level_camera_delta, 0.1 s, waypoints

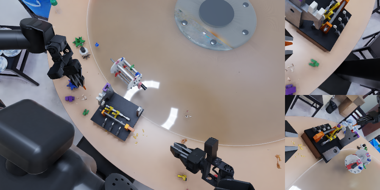R 138 772 11, -70 53 48, 71 48 51, 17. L -308 801 315, 21 86 -47, -98 19 -7, 17. Camera 1010, 0 95 30, 100 0 0

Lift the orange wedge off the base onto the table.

R500500500500500500501 L490530536481479499483
